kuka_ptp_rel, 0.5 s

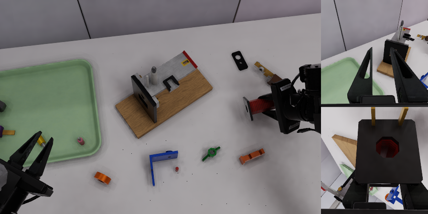R joints 4 102 -59 14 23 84, 365 -240 66, 43 40 -81, -84 -16 -53, 32. L joints -2 65 -27 -40 -33 -1, 283 229 257, 82 -58 0, -58 -82 0, 22. Camera 71 47 912, 36 -5 -93, -14 -99 0

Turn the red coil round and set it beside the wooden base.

R: PTP_REL {A1 -0.20, A2 0.42, A3 1.73, A4 -2.90, A5 3.60, A6 -20.59}
R: GRIP(0.0)
L: GRIP(22.4)
